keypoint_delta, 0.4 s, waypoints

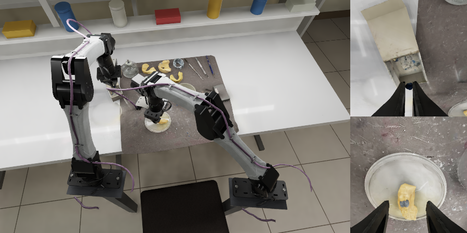R -70 838 465, 0 100 -1, 38 0 92, 45. L -275 795 612, 0 100 -2, 99 0 15, 9. Camera 872, 1 87 49, 100 -1 0

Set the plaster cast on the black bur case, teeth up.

R500519500502500502501501493 L500500500496500499504500501
